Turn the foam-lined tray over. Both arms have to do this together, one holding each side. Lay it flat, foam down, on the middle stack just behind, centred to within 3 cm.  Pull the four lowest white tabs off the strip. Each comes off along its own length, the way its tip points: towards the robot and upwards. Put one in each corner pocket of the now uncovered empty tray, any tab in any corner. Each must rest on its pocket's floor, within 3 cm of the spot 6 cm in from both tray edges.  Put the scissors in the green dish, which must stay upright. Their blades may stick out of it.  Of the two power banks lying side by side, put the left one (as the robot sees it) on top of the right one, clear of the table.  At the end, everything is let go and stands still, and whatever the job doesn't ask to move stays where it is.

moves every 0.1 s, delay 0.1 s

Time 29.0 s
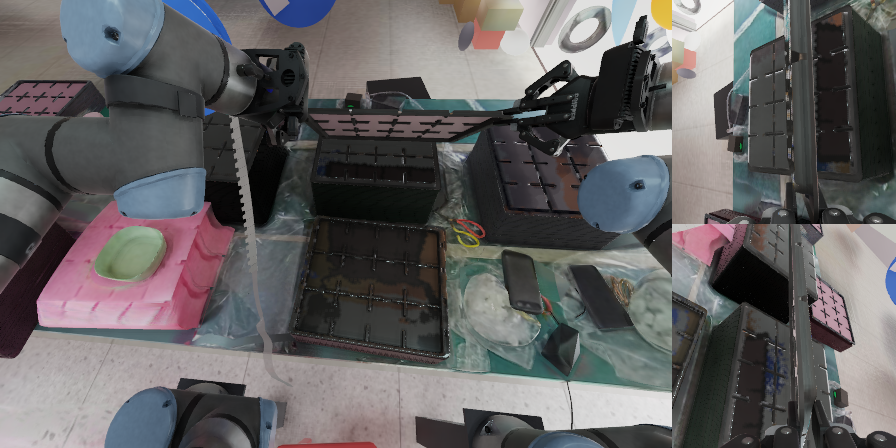C557 R564578354435554554507433574013 L482579363535571561493567426013

R498519519507499499490 L499516520507498501490
R498519519506500499490 L499516520507498501490
R497519519506500499490 L499516520507498501490
R497519519506500499490 L499516520507498501490
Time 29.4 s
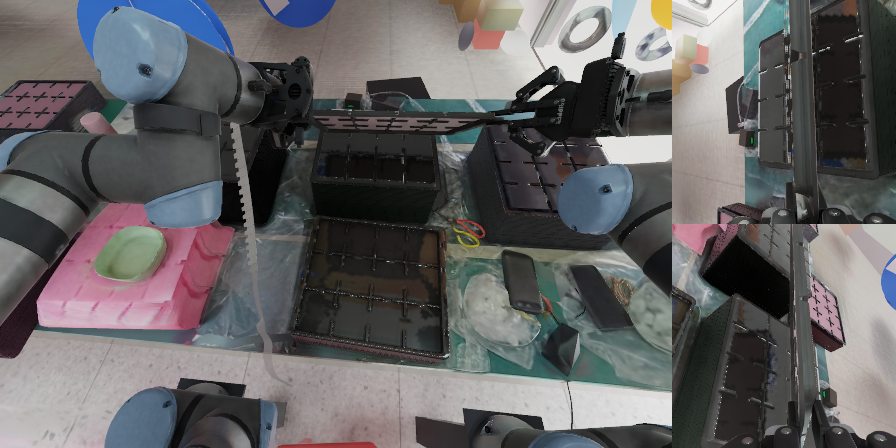C557 R564582359436551558506428569013 L482583368533567566493572431013

R497519519506500499490 L499516520507498501490
R498516514505499499490 L499512515505499501490
R498516514505499499490 L499512515505499501490
R498517514505499499490 L499513515505499501490
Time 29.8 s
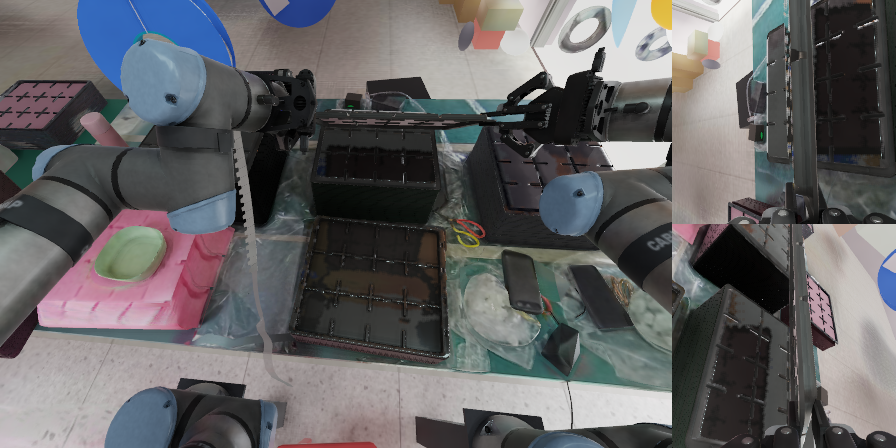C557 R564585364436548560505425566013 L481586372531564570493575434013

R498518515505499499490 L499514516506499501490
R497519516506499498490 L499516518506499500490
R497520517506499498490 L499517518507498500490
R497520518506499498490 L499517519507498500490
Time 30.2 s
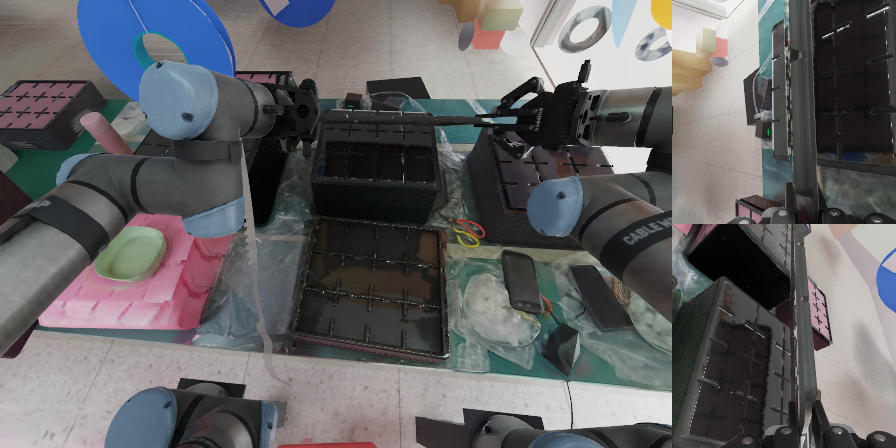C557 R564589367436546562504422562013 L481590376530561573493578438013

R497521518506499498490 L498517519507498500490
R497521518506499499490 L499517519507499500490
R497521517506499498490 L498517518507499500490
R497522516506499498490 L498518517506499500490
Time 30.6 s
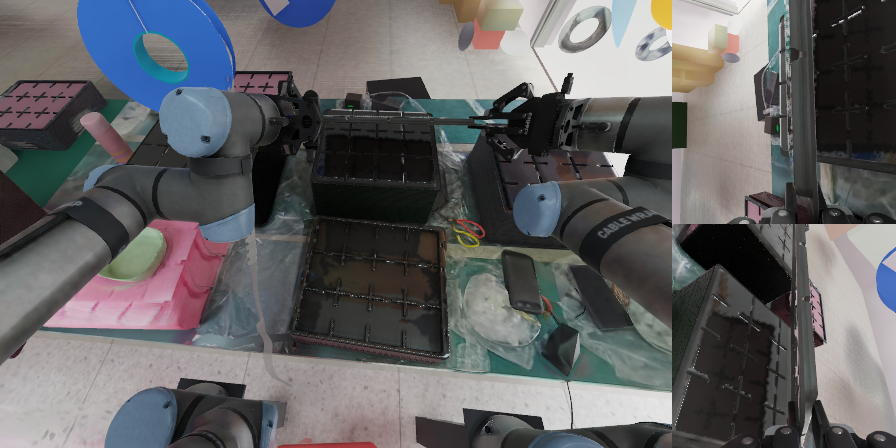C557 R563593371437543564503418558013 L481594380529557577494582442013

R497522516505499497490 L498518517506499500490
R497523515505499497490 L498519517506499500490
R497523515505499497490 L498519517506499500490
R497523515505499497490 L498519517506499500490
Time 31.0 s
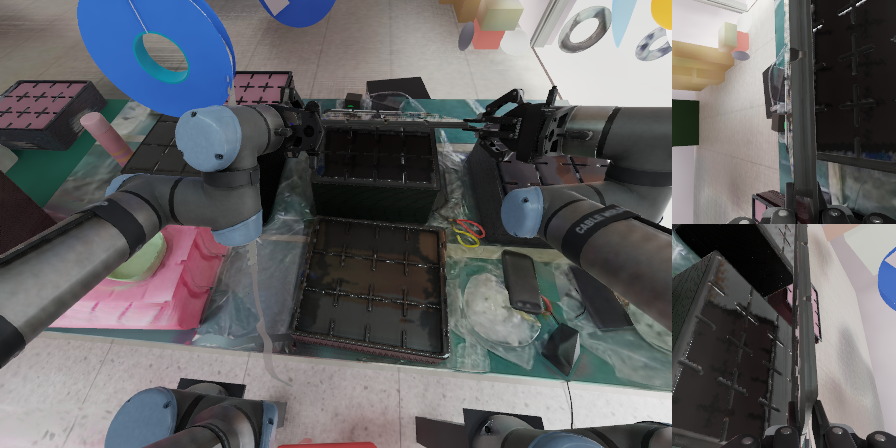C557 R563597375437541566501416553013 L480598384529553580495584447013

R497523515505498497490 L498519516506499500490
R497523515506498497490 L498519516507499500490
R497524515505498497490 L498519516506499500490
R496524514505498497490 L498520516506499500490
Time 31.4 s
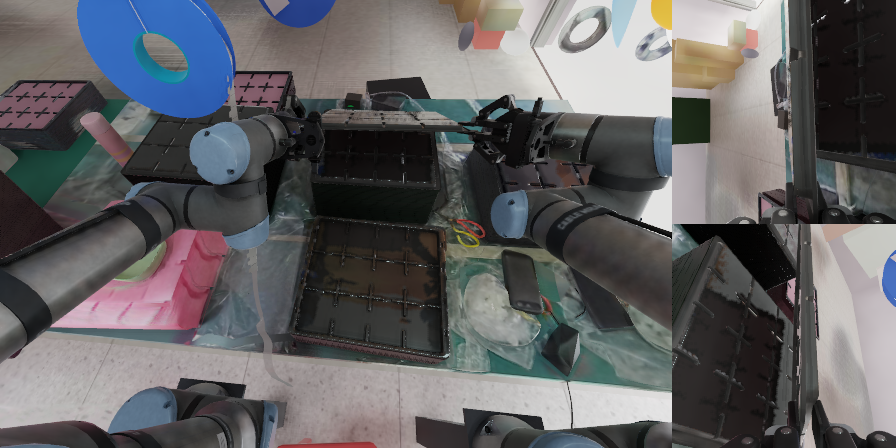C557 R562602379438540567498413549013 L480603388528548583495587451013

R496524513505498497490 L497520515506499500490
R496525513505498496490 L497520515506499500490
R496525513505498496490 L497520515506500500490
R497525513504498496490 L498520515506500500490
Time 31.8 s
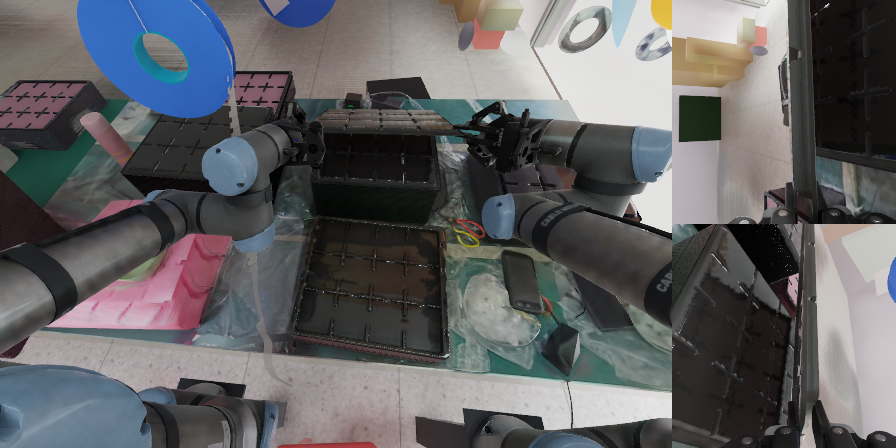C557 R562607383438538568495411545013 L479608392527544585496589455013

R497525513504498496490 L498520514506500500490
R497525513504498496490 L498520514505500500490
R497519510503499497490 L498516511504500500525
R498514507502499498490 L499511508503500500525
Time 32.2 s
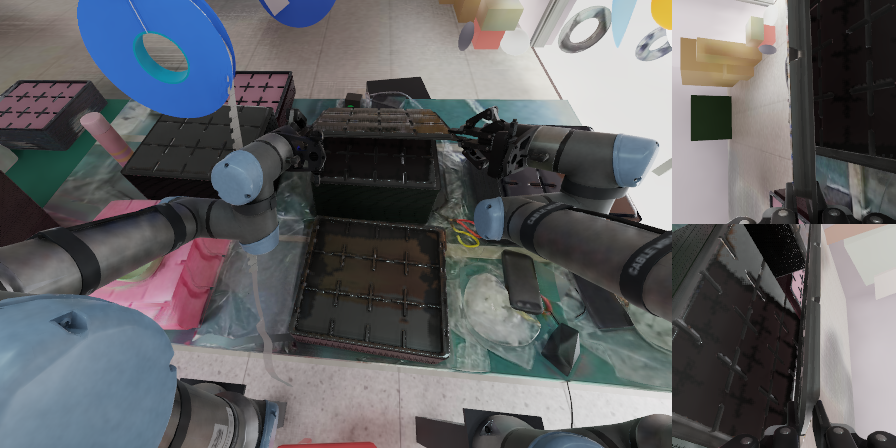C557 R561612386438537569492409542014 L479612395527540587496591459013

R498509504 L498503500501500500525
R499506502 L496497493501500500525
R499505501 L495493488500500500524
R499504500 L494489484500500500507
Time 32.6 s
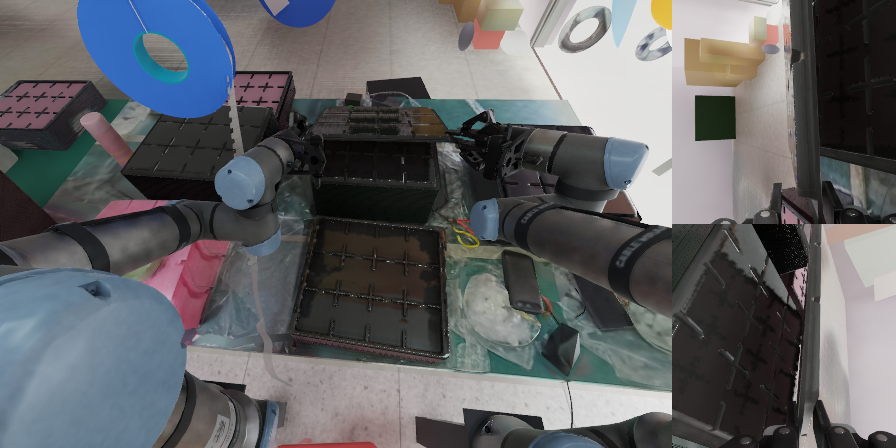C557 R561614387438537569491409540015 L479614395527539588496592461034

R499504500 L495490486
R499504500 L495490486
R499504500 L495491487
R499504500 L495491487
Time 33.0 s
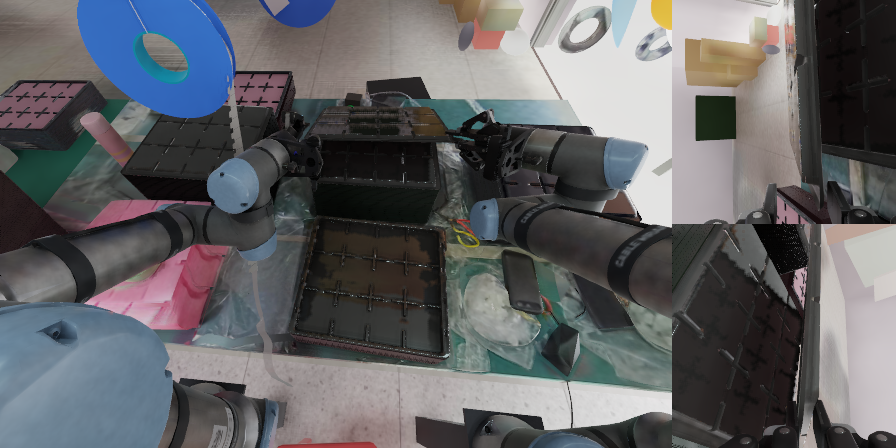C557 R561614387438537569491409540015 L478611392527539588496592461038

R499504500 L495491488
R500503500 L495491488
R500502500 L496492489
L496493490
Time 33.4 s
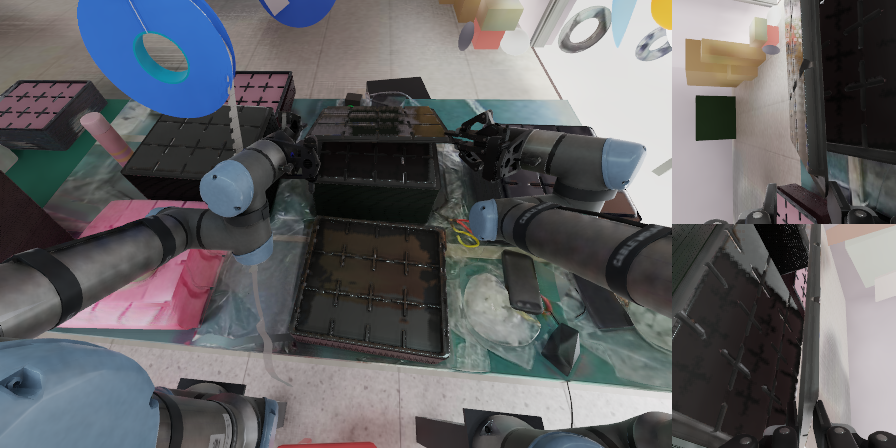C557 R561614387438537569490409540015 L477609389527539588496592461038

L496493491
L496494492
L497495493
L497495494
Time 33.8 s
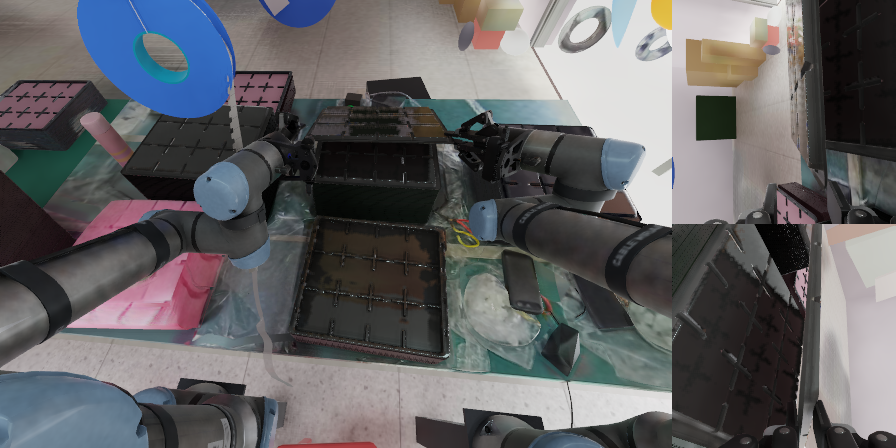C557 R561615387438537569490409540015 L476608386527539588496592461038

L497496495
L498496495
L498496496
L498497496
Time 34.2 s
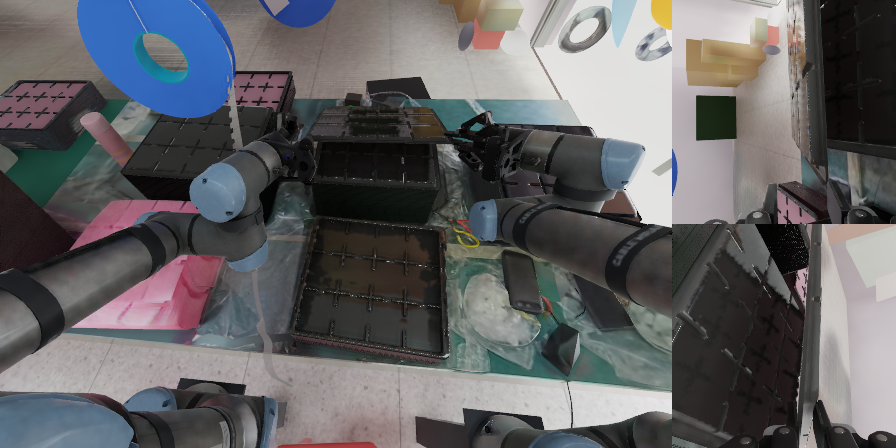C557 R561615387438537569490409540015 L475607385527539588496592461038

L498497497
L498497497
L498497497
L498497497
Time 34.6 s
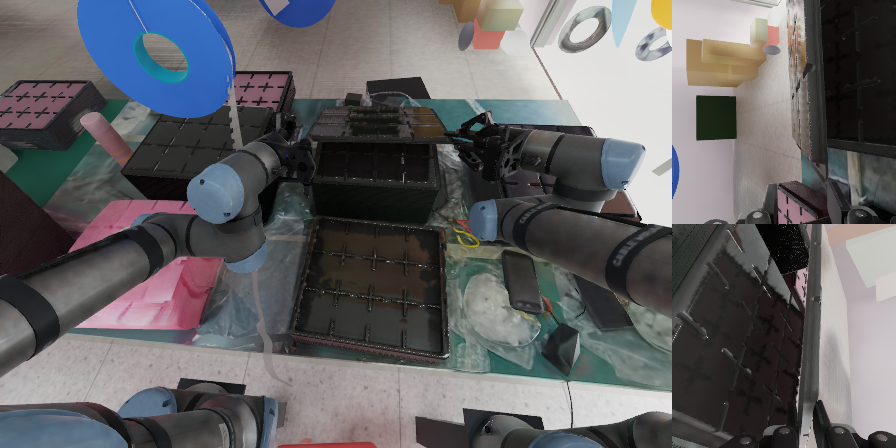C557 R561615387438537569490409540015 L475606384527539588496592461038

L498498497
L498498497
L498498497
L498498498
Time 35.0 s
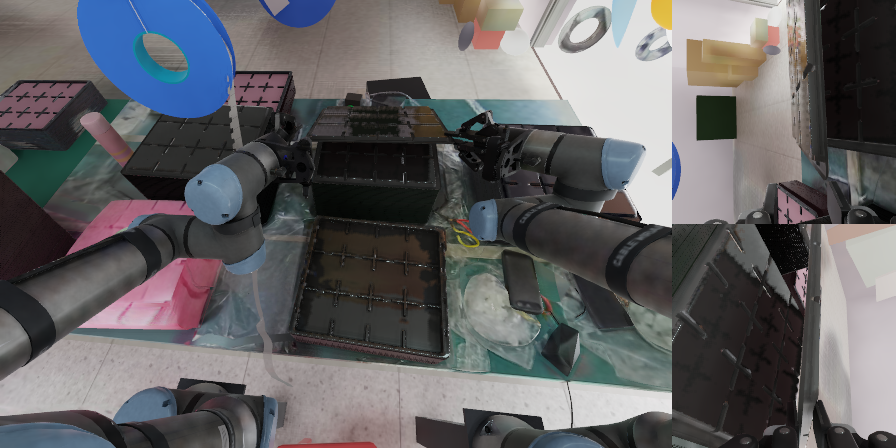C557 R561615387438537569490409540015 L475605383527539588496592461038

L498497498
L498497498
L499498498
L499499499
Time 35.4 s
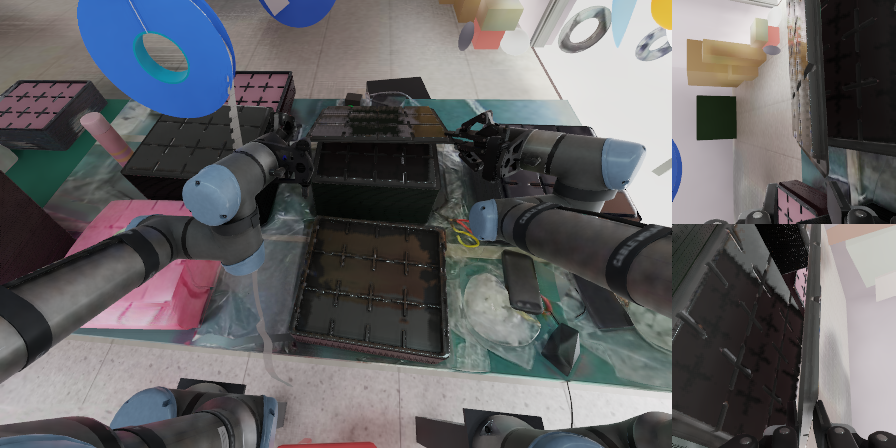C557 R561614387438537569490409540015 L474605382527539588496592461038

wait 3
R500506500502500498490
R499522498507499492490
R499542495514497485490
R498561491520495477490
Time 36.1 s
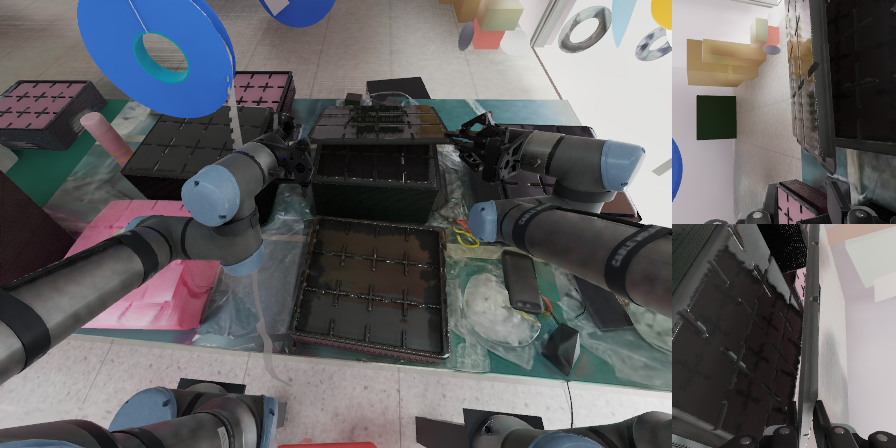C557 R561616387438537570488408538015 L474605382527539588496592461038

R499571486524494473490
R499569482524494472490
R500557483520495476484
R500539487514497483483
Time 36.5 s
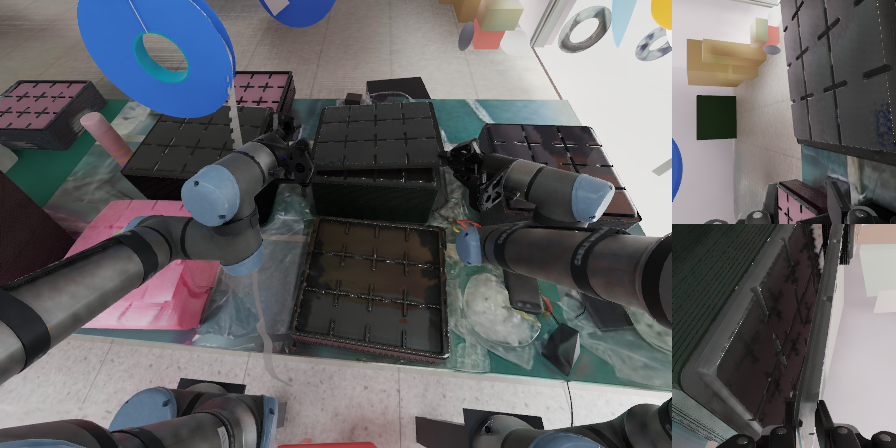C557 R561630384443535574468407520018 L474605382527539588496592461038

R500524491508498490481
R500514495504499494481
R500508497501500497481
R500505498
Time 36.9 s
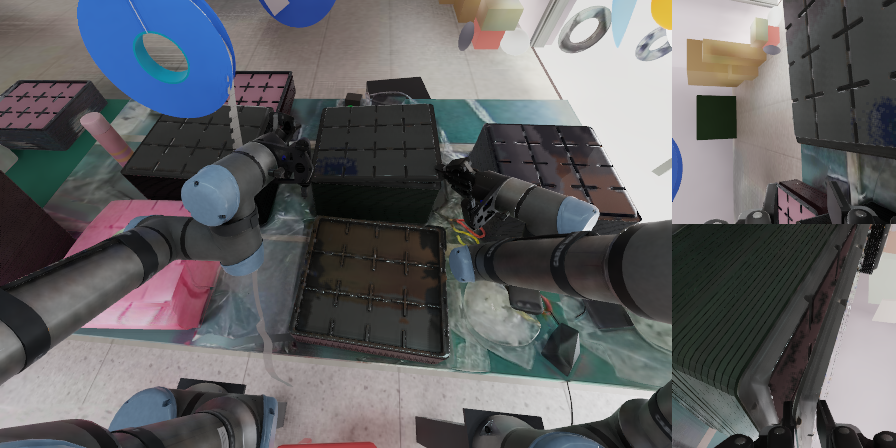C557 R561637382445535576458410510020 L474605382527539588496592461038

R499504499
R499503500
R500502500
hold
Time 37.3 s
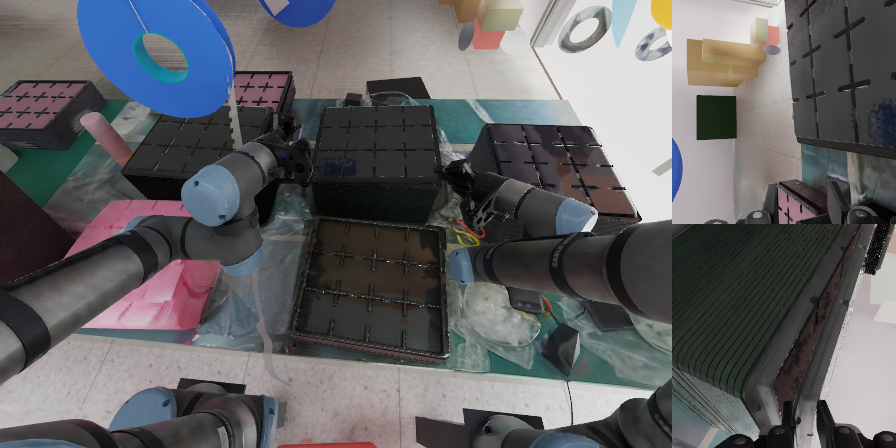C557 R561638382445535576457410511020 L474605382527539588496592461038

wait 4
R500501500500500500514 L500499500500500500489
R500501500500500500509 L500499500500499500489
R506500499500500495509 L500499499500499500489
R512500499499500491509 L499498498
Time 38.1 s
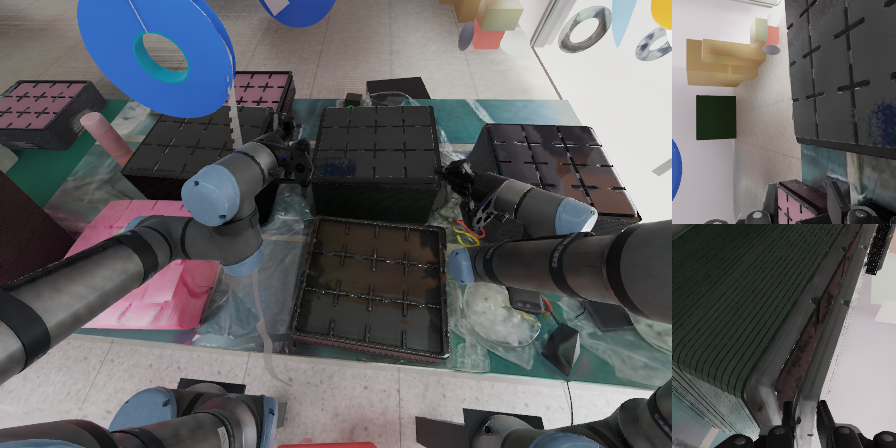C557 R561638382446535576457410511021 L474605382527539588496592461036

R518499498499500486506 L499498498500500499493
R518500498499500486500 L499497498
R519492493499500490500 L496493490499499498500
R520486488500500494500 L494488483497498497500
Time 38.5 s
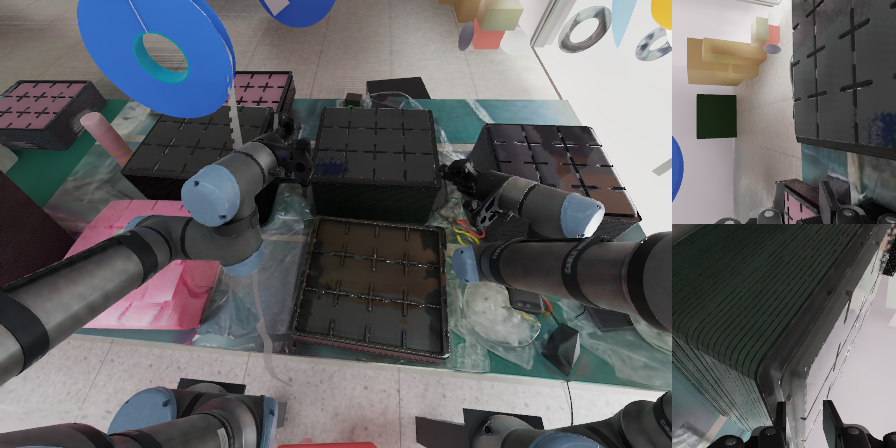C557 R564639381449541576449415512028 L474604382527539588496592461027

R519479480498507499540 L491483476494496495500
R519475473497514503540 L489479471492494494500
R516474470496520506540 L489478471491493493500
R513475468495524508540 L489479471490493493500
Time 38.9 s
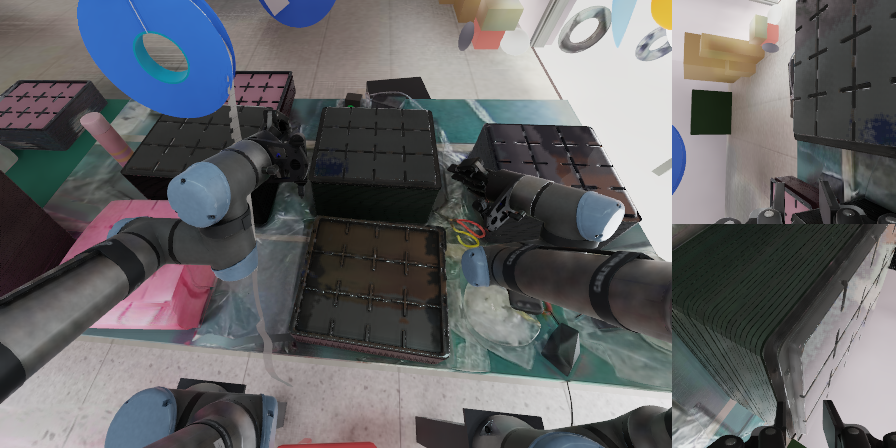C557 R569635377454544577447417516034 L473600377526541587500590457027

R511477468494527509540 L489479473491493493500
R509478468494528510532 L490479475491493493500
R509478469494529510519 L490479476492494493500
R508479469494529511519 L490480476492494493500
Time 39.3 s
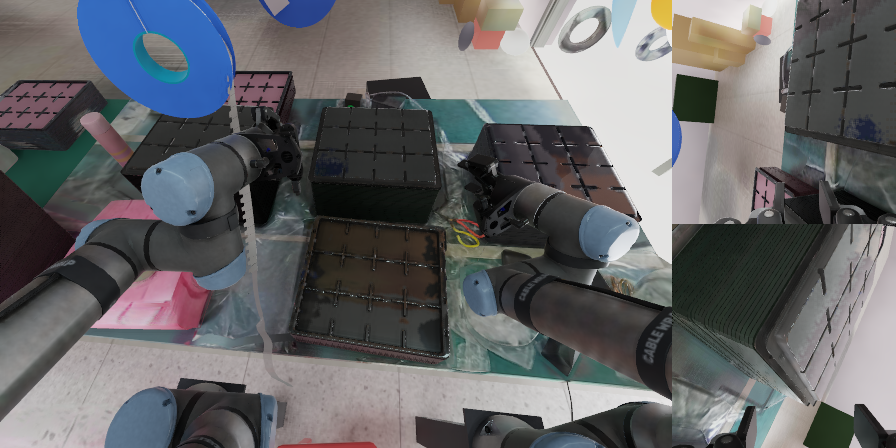C557 R572629370468545583458415530072 L470596370524547585508586450027

R508479469494529510511 L490480477492494493500
R508479469494529510500 L491480477492494494500
R509479469495529510500 L491480477492494494500
R509479469495529510500 L491480477492494494500
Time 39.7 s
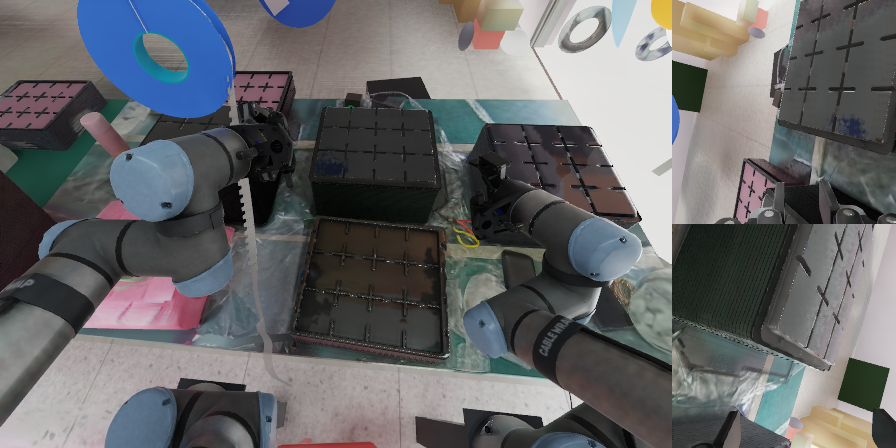C557 R573624362485548586474414544088 L468591365522551583516582445027

R509479468495529510500 L490480476492494493500
R508478468495529510500 L490480476492494493500
R508478468495529510500 L490479476492494493500
R508478468495528510500 L491479476491494493500
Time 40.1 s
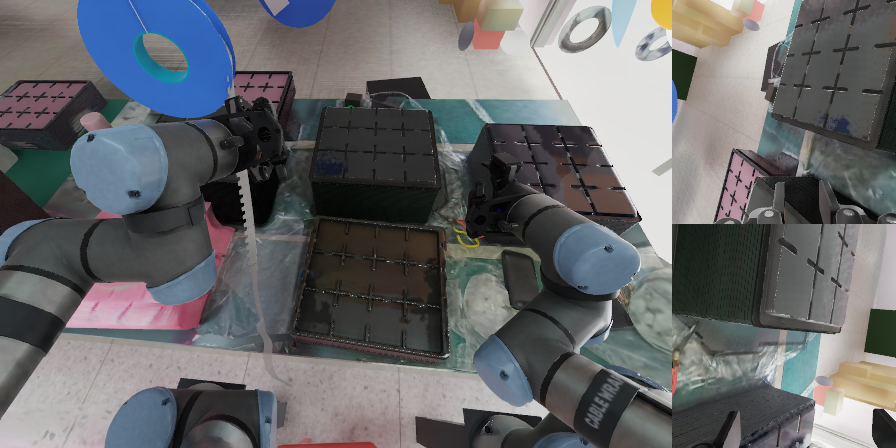C557 R576620355503552585493415552088 L466586359521556580523577440027

R508478471495526509500 L492481478492494494500
R507480474496523508500 L493483480493495495500
R505485481497516506500 L495488486495496496500
R503489488499510504500 L496492491497497497500
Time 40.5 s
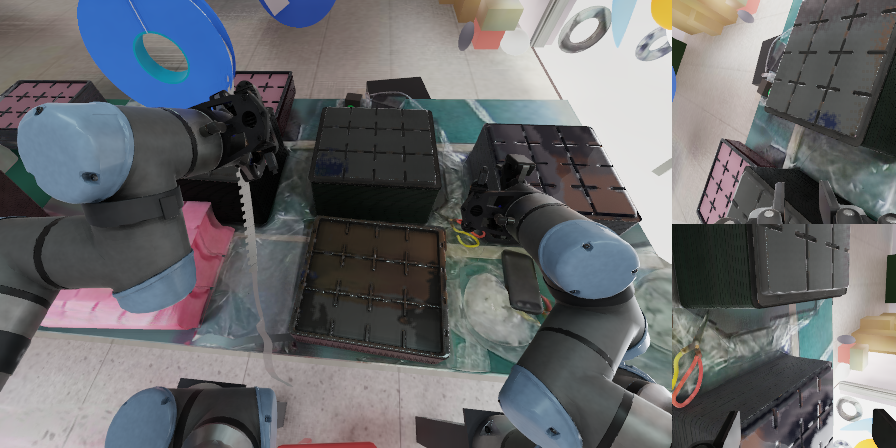C557 R577615348517557580511418556088 L464582354520560577529571436027

R502493493500506502500 L498495495
R500496497500503502500 L499497497
R500498499 L499498499
hold
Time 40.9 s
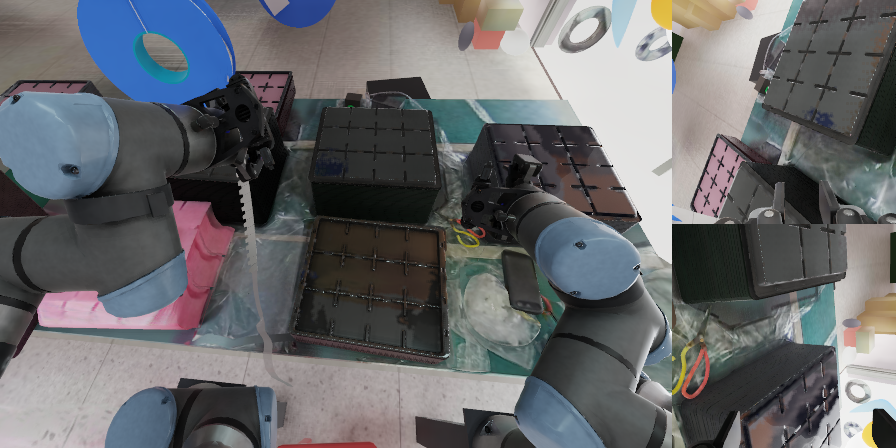C557 R578613345521558579517419556088 L463581352520562576532570436027

hold
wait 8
R502503500499501500500
R508514500497505504500
R517529500493511509500
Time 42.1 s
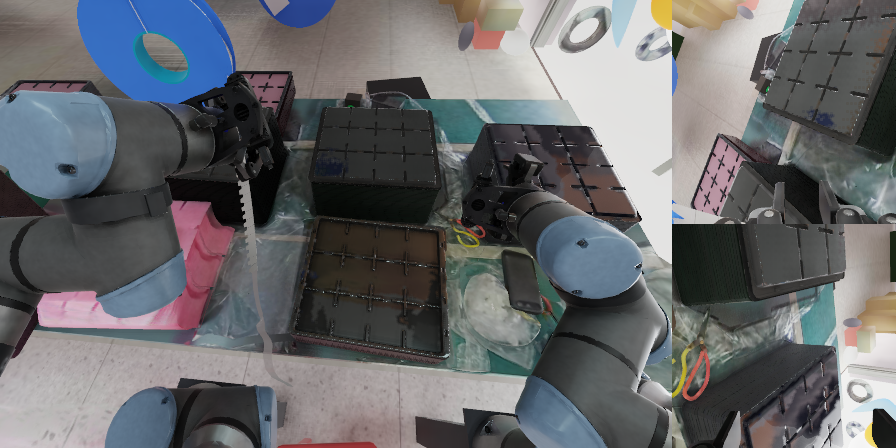C557 R578613345521558578518419556088 L463580352520561576532570436027

R529548499488519515500
R540566496484528522500
R551582491480537528500
R560594483478546533500
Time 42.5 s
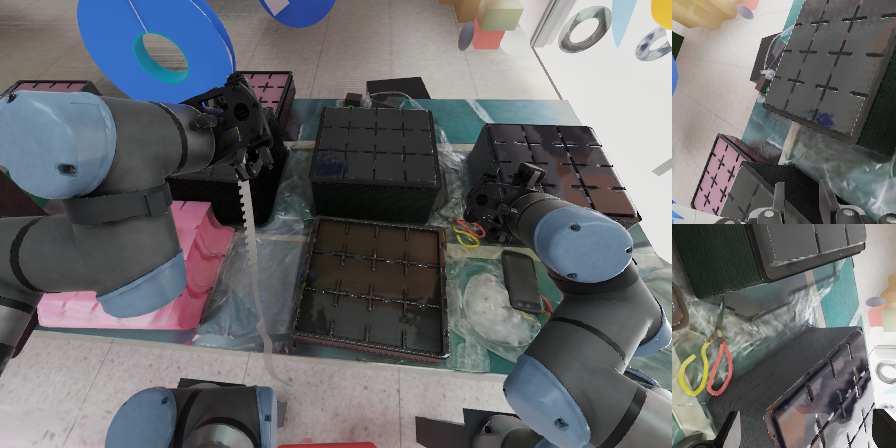C557 R584623345524567570535427558088 L463580352520561576532570436027

R565602475476553537500
R567605466476559539500
R565603459477563540500
R559596454478564539500
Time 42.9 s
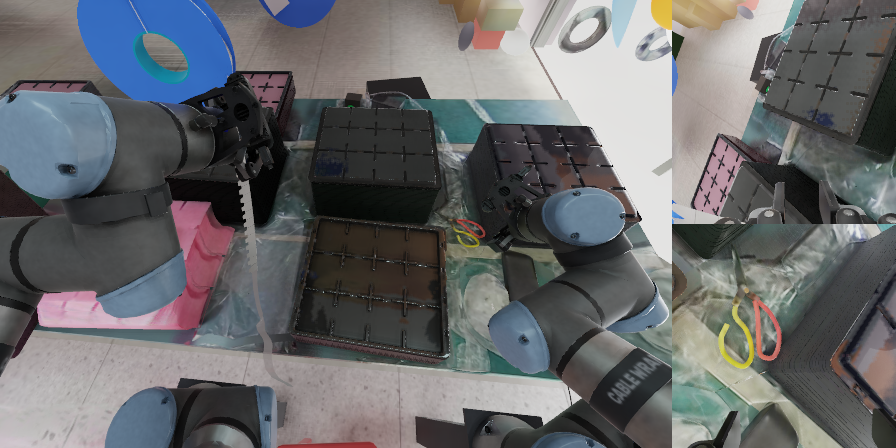C557 R599647340525586544576454547088 L463580352520561576532570436027

R552586452480562536500
R542573454482557532500
R533558460486548527500
R523542470489537520500
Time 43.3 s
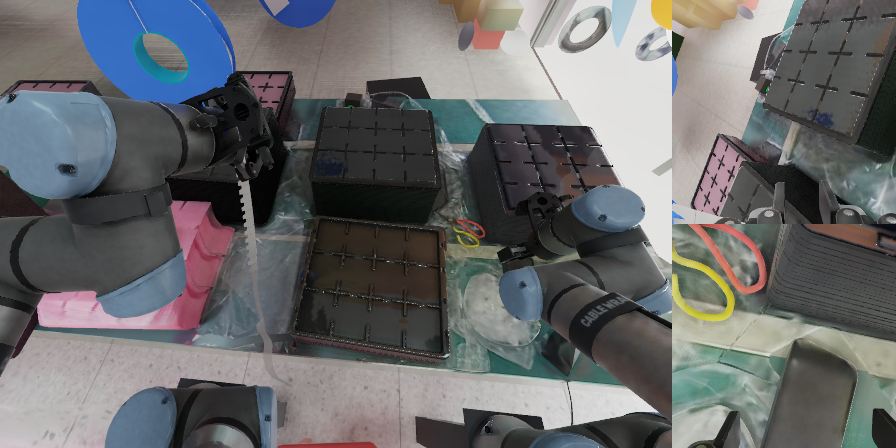C557 R612668330512598518599486506088 L463580352520561576532570436027

R514526480493524513500
R508515489496514507500
R504507494498507504500
R502504497499503502500
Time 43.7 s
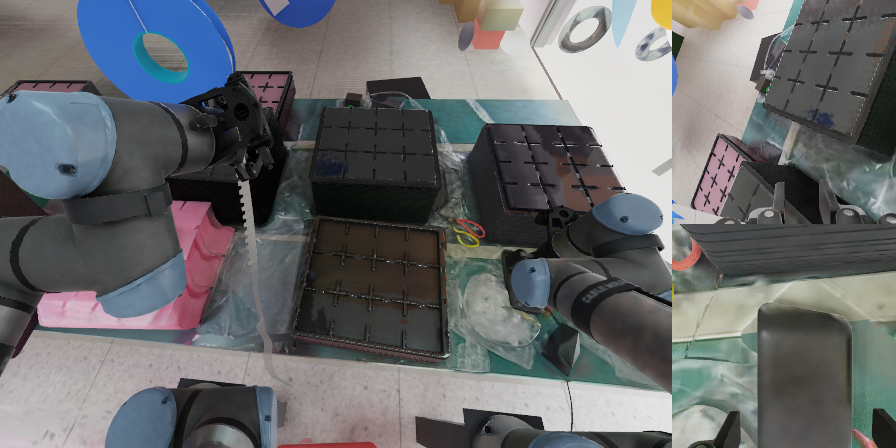C557 R617676324503600509598499482088 L463580352520561576532570436027

R501502498
hold
hold
hold
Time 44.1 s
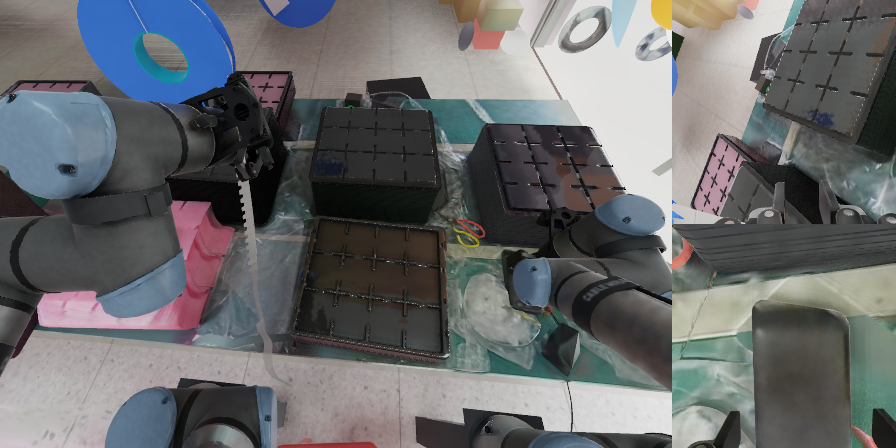C557 R617677323502600509598500480088 L463580352520561576532570436027

hold
R500511500
R500530498500498500500
R500540497
R500535497
R500525497
R500514498
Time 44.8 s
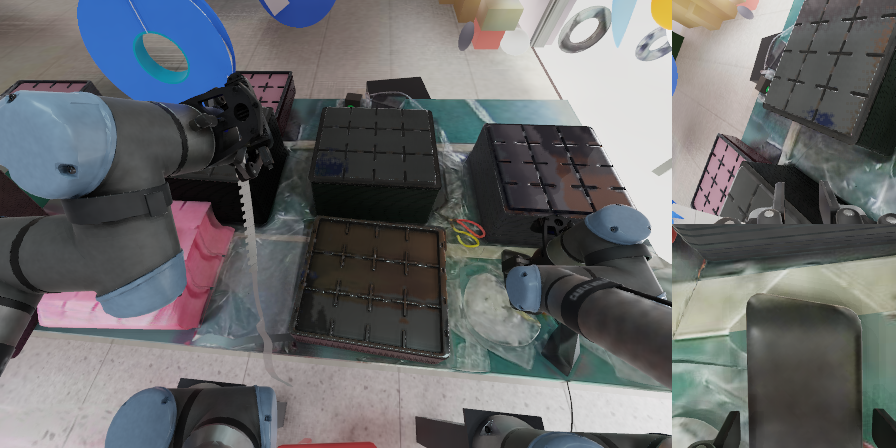C557 R617684323501600509598500481088 L463580352520561576532570436027

R500507499
R500503499
hold
R500498500
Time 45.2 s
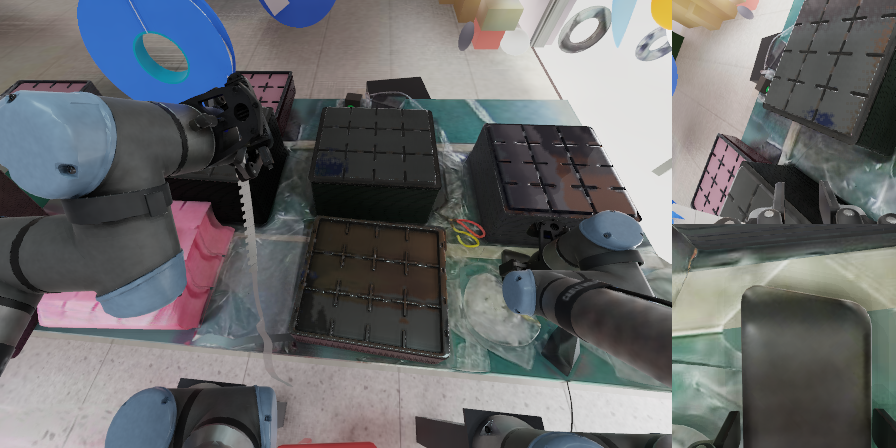C557 R617688323501600509598500482088 L463580352520561576532570436027

R500497500
R500496500
R500496501
R500496501
R500496501
R500496501
R500496501
R500496501
R500497501
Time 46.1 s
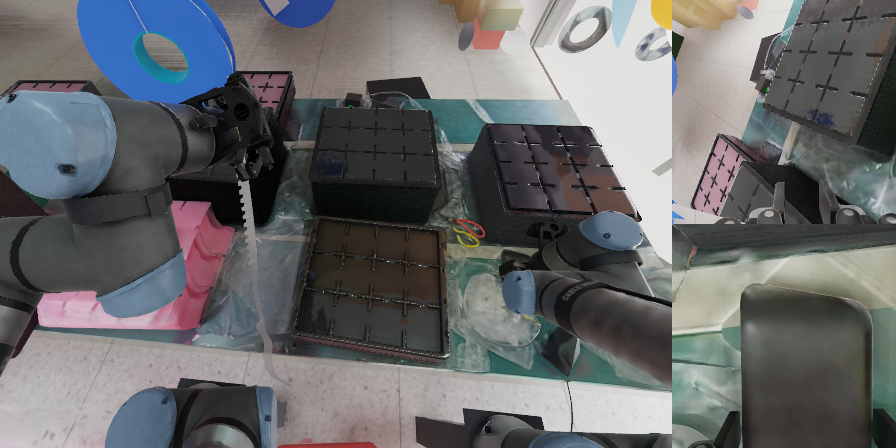C557 R617688322501600509598500482088 L463580352520561576532570436027

R500498500
hold
hold
hold
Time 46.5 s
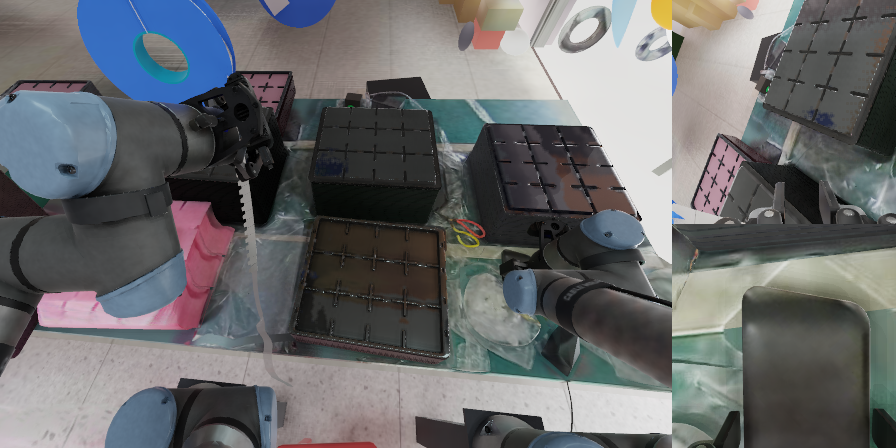C557 R617687323501600509598500482088 L463580352520561576532570436027

R500501500500500500468
R500501500500500500468
R500501500500500500468
hold
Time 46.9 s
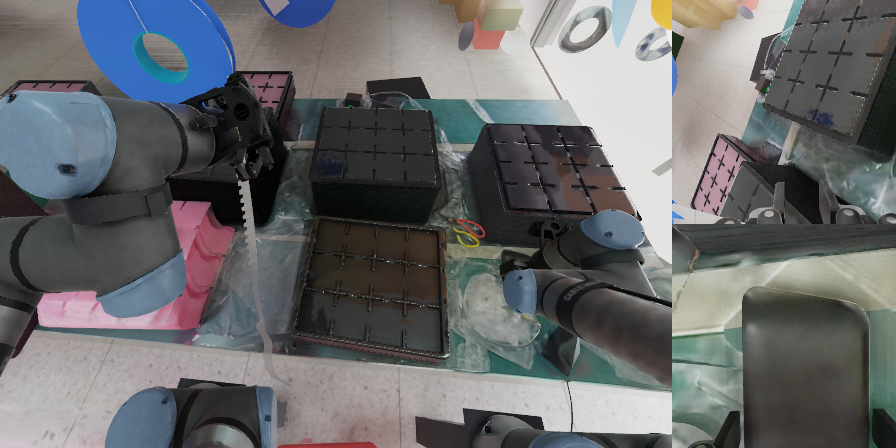C557 R617687323501600509598500482082 L463580352520561576532570436027

R500501500500500500480
R500501500500500500480
R500493500500500500480
R500485500
R508472498500496500490
R516461497500492500490
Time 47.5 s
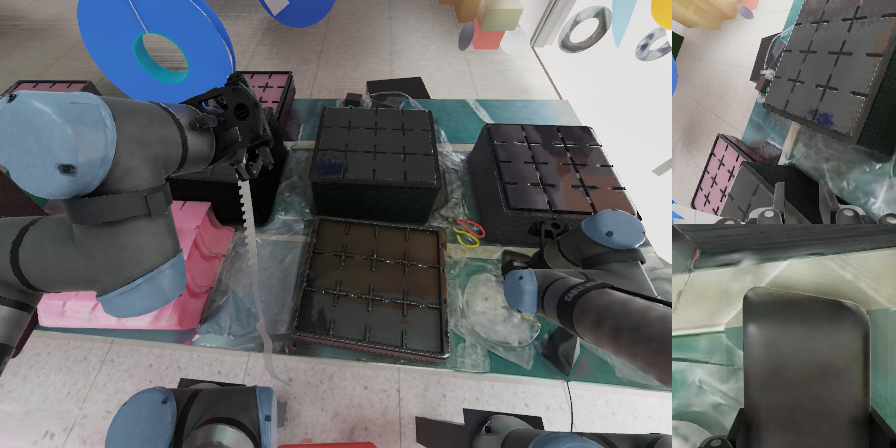C557 R617686322501600509598500482077 L463580352520561576532570436027

R522462495500488501490
R526466493500486501490
R521476495500489501490
R514485496500493500490
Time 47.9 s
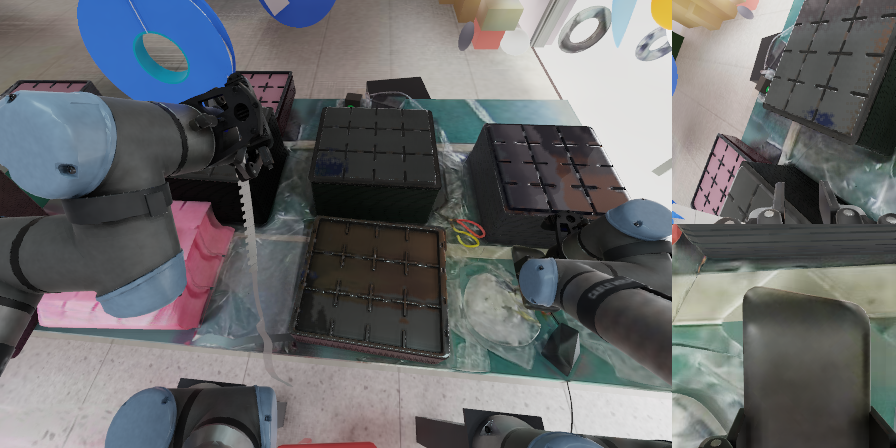C557 R621678322500600509599501489077 L463580352520561576532570436027

R508491498500496500490
R504495499
R502497500
R501498500
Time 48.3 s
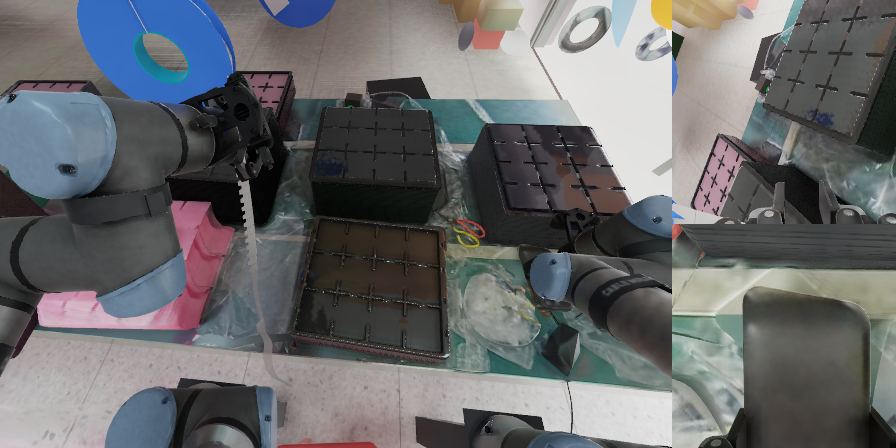C557 R624675321500600508600501495077 L463580352520561576532570436027

hold
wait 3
R508500500
R529501498500498500490
R557503493500496500490
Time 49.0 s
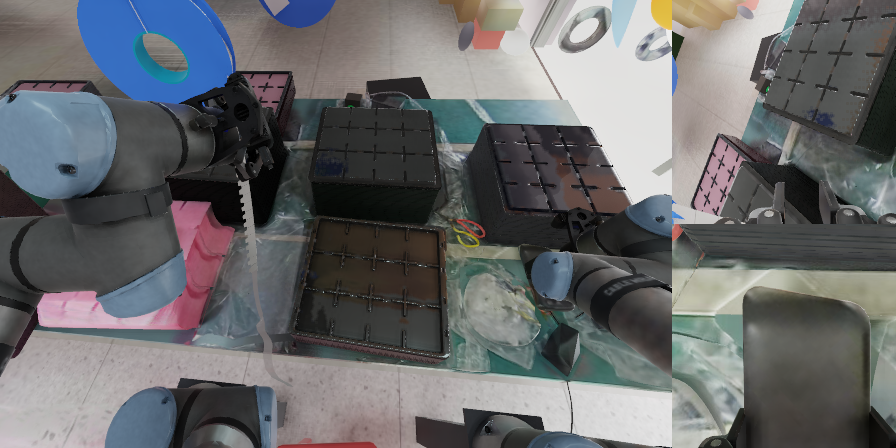C557 R625674321500600509600501495077 L463580352520561576532570436027

R585506485500495500490
R604509476500494499490
R608510469500494499490
R591509470500495499490
